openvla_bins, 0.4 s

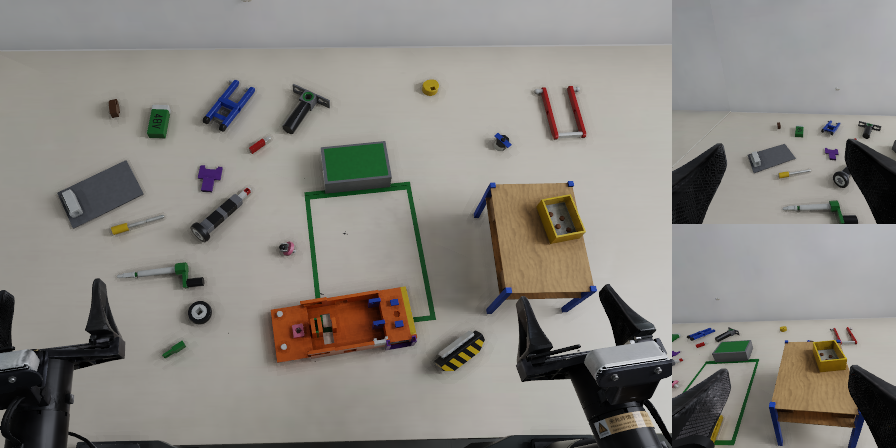R 273 93 668, -17 -82 55, 99 -12 13, 100. L -325 84 649, -13 -88 47, 99 -12 5, 100. Camera 850, 0 -41 -91

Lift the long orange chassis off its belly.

128 128 128 128 128 128 255 141 119 121 128 151 133 255
